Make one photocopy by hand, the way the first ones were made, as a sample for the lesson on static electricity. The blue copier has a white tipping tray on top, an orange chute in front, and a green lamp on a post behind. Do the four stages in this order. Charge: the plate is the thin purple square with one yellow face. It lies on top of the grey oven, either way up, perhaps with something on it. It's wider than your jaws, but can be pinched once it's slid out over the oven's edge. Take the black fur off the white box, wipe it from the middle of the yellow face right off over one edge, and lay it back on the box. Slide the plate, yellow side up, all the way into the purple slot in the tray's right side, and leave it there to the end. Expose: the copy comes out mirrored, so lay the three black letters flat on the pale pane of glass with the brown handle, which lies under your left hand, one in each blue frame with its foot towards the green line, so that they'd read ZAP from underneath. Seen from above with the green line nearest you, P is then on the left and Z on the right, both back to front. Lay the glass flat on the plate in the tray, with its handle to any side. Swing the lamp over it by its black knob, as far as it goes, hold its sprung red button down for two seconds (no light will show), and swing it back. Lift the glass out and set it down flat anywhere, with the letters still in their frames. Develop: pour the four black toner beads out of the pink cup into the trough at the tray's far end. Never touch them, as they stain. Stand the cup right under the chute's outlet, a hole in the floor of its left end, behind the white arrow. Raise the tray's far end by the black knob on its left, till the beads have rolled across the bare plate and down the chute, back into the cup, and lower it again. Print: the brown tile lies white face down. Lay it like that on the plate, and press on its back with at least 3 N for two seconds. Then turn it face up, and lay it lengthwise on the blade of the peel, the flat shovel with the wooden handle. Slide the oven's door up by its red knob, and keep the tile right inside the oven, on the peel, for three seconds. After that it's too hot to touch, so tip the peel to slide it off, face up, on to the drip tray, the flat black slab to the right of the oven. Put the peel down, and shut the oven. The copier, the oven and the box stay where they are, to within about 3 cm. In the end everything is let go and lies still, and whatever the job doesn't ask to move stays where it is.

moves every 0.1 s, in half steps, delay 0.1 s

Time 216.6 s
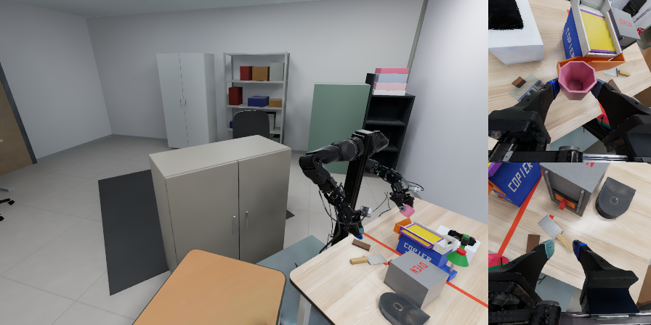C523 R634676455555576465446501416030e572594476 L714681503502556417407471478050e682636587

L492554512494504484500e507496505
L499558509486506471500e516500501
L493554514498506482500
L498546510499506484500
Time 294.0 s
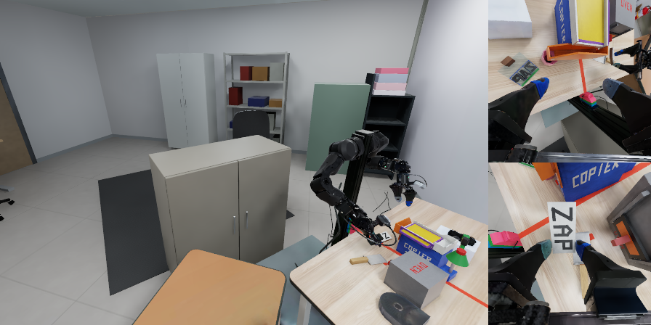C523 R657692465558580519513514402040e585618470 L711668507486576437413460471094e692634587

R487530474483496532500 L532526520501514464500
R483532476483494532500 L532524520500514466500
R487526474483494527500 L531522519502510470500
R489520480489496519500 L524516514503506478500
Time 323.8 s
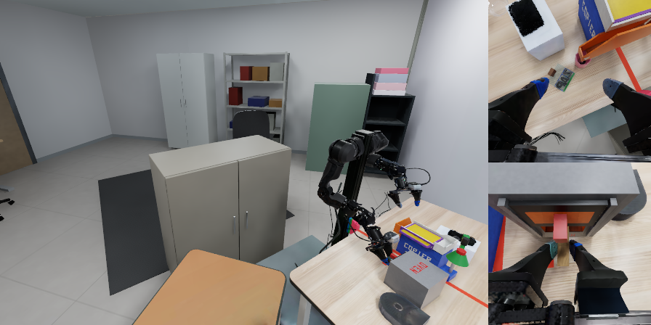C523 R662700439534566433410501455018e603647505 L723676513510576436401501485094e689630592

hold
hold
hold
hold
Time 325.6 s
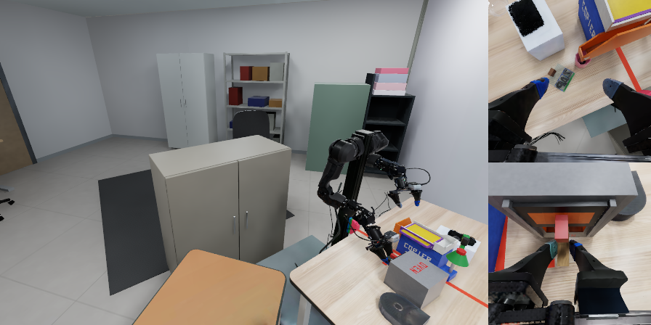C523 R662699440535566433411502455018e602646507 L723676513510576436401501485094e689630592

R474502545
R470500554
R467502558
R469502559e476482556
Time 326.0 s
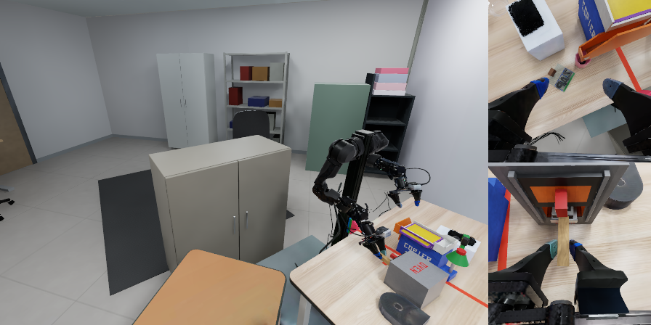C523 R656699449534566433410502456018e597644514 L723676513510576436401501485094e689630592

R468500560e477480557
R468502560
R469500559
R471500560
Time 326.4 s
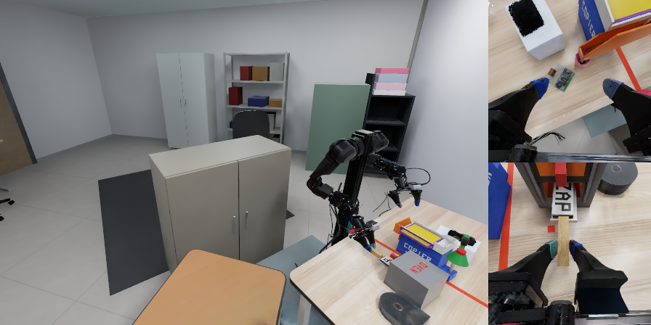C523 R650699461535566433411502455018e592640522 L723676513510576436401501485094e689630592

R463500547
R456502532
R449500504
R441500483
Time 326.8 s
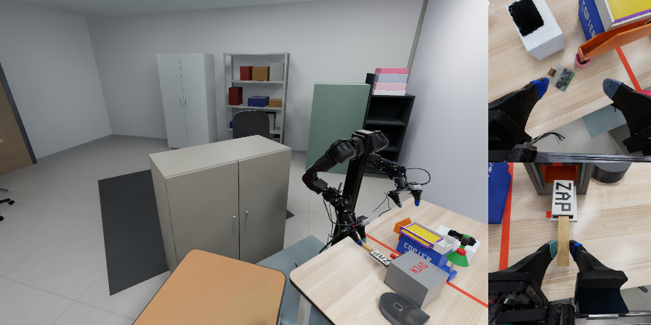C523 R642700467535566434410502456018e587635527 L723676513510576436401501485094e689630592

R441496473e472480498
R439498475
R439500475
R439500475
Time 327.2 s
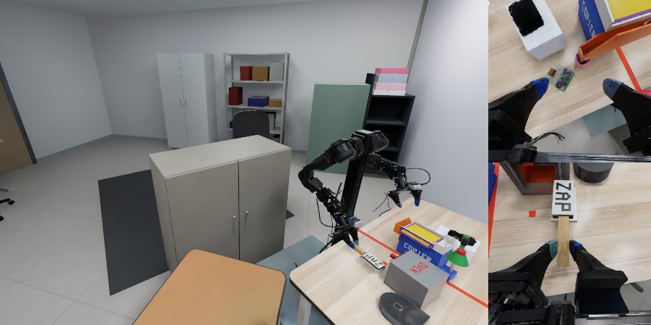C523 R631698460535565433410503456018e582632525 L723676513510576436401501485094e689630592

R441502473
R442504472
R457502460
R470502452501498503490
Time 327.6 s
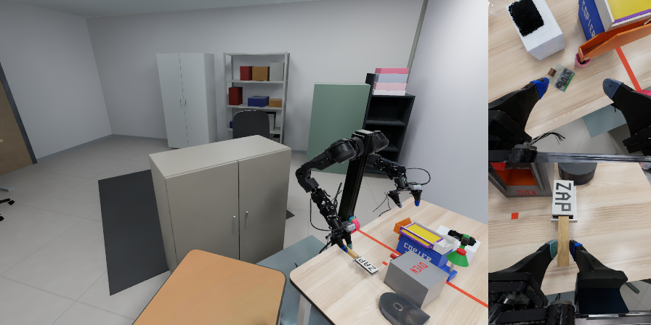C523 R621699454535566433410502456018e578630521 L723676513510576436401501485094e689630592

R494500442
R507498437
R519498440
R521500442
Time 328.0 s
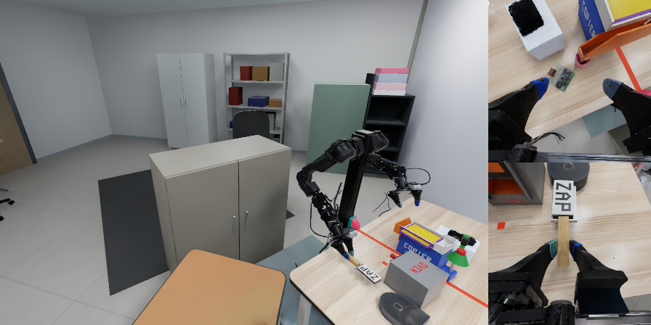C523 R622698442535566433411502455018e580633514 L723676513510576436401501485094e689630592

R521502442
R523502443
R511500466
R509500472
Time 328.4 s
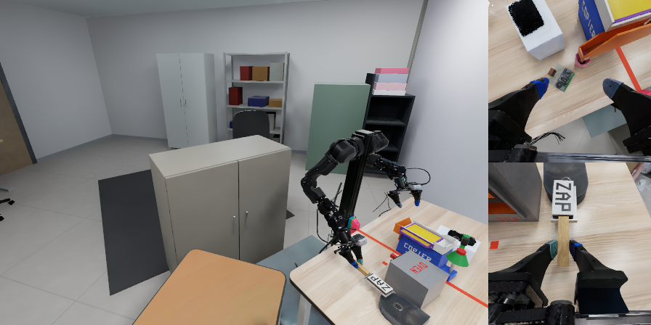C523 R626698431535565432411502455018e583637507 L723676513510576436401501485094e689630592

R511504471
R513500463
R508500479
R505502486
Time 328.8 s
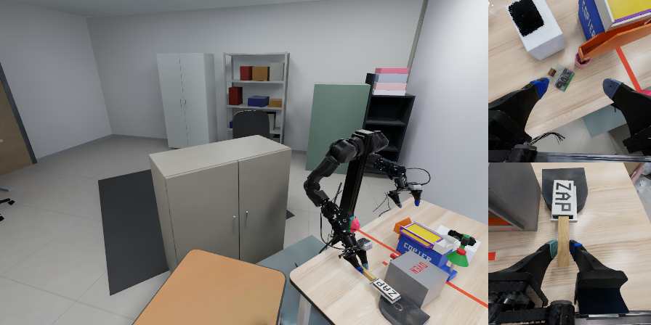C523 R628698426535565432411502455018e586639503 L723676513510576436401501485094e689630592

R505506486
R505502482
R505500486
R504502488
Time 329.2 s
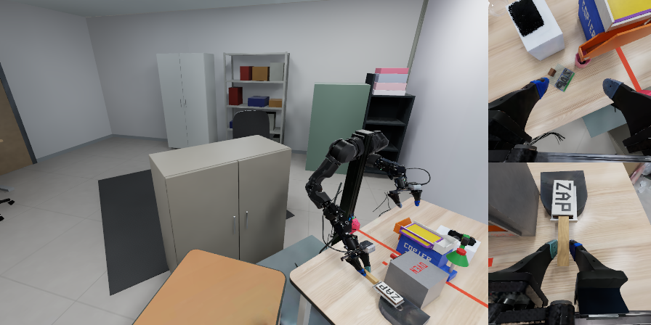C523 R629698423535565433411502455018e588639500 L723676513510576436401501485094e689630592

R504502488
R504502488
R504502491
R501502496
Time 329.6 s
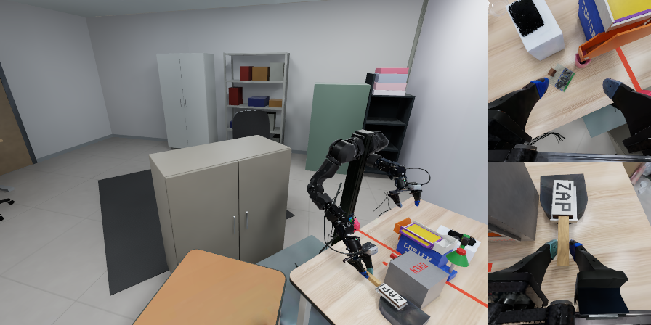C523 R630698420535565433410502456018e589640499 L723676513510576436401501485094e689630592

hold
hold
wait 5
R500498500503498502490
R500496500507498505490
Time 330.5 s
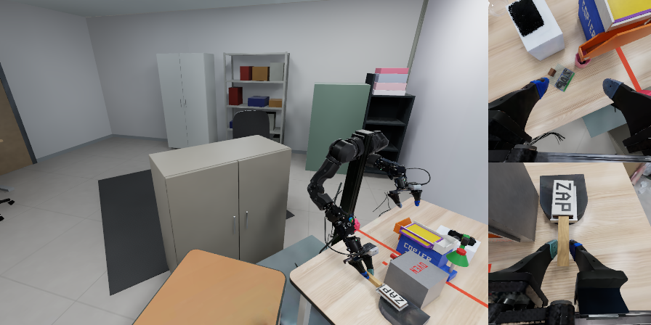C523 R630699420534567434411501455018e589640498 L723676513510576436401501485094e689630592

R503488495511500505490
R507480493513500506490
R508476488513500509490
R510476490518500510490
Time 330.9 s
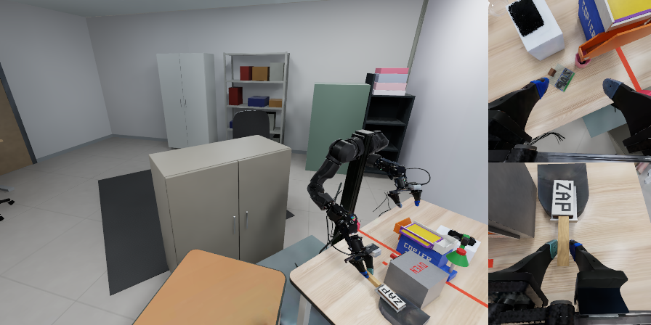C523 R630697420530576442411500454018e588639495 L723676513510576436401501485094e689630592

R510476490516500509490
R507476490513500506490
R507480493511500505490
R506482492511500505490
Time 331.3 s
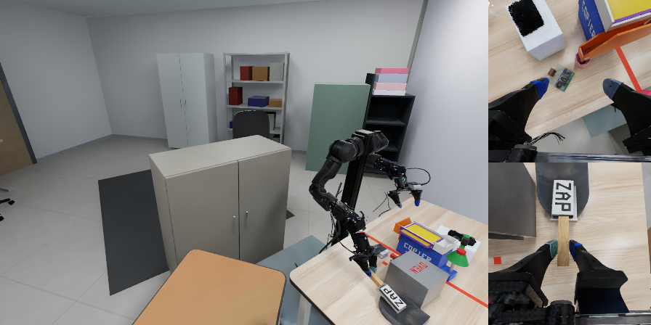C523 R630694419525584451411500454018e589637490 L723676513510576436401501485094e689630592

R506482492509500504490
R506482492509500504490
R505482493511502505490
R506482492511502505490
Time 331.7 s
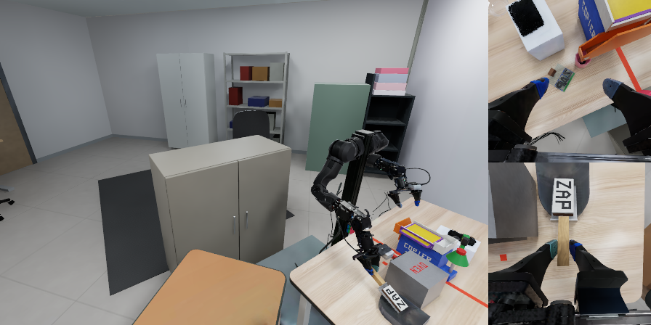C523 R631691418522588459411500454018e590636486 L723676513510576436401501485094e689630592

R505488493
R502496497
R491500516
R483500532
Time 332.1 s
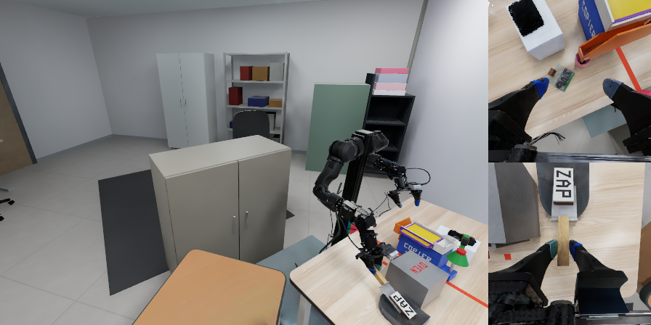C523 R632689418520590460411500454018e590636485 L723676513510576436401501485094e689630592

R477500540
R480498540502500501490
R482496536
R483498535
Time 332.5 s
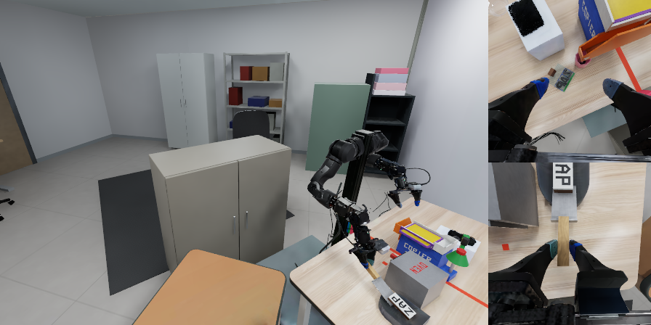C523 R627689426520590461411500454018e585634489 L723676513510576436401501485094e689630592

R487498525
R489498519
R491498516
R490500518498502499490
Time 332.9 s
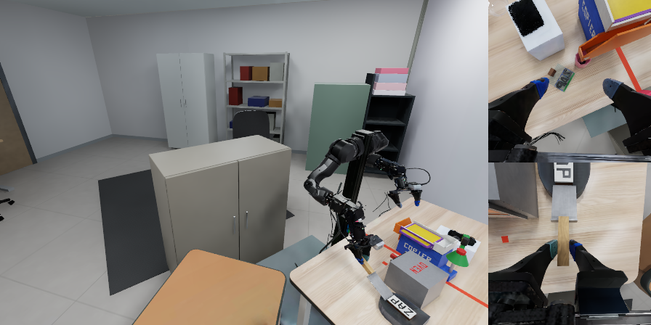C523 R625689430520590461411500454018e582633493 L723676513510576436401501485094e689630592

R491500516
R491500516498500499490
R493500514499500497490
R493498514499500497490
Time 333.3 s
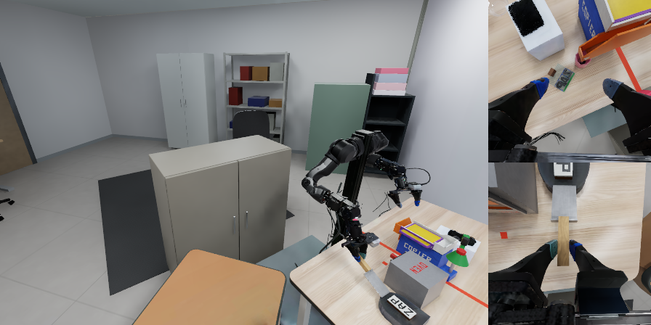C523 R624689433521589460411500454018e580632496 L723676513510576436401501485094e689630592

R494498508
R499500504
hold
hold
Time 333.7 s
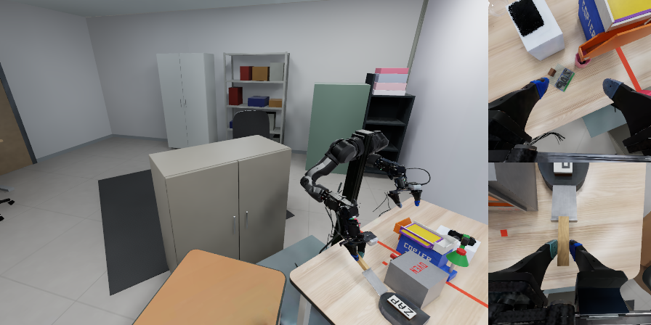C523 R623689434521589460411500454018e579632498 L723676513510576436401501485094e689630592

R501500506495502497490
R499502512491502496490
R498508523486500493490
R498512530481500489490
R497532539477500487490
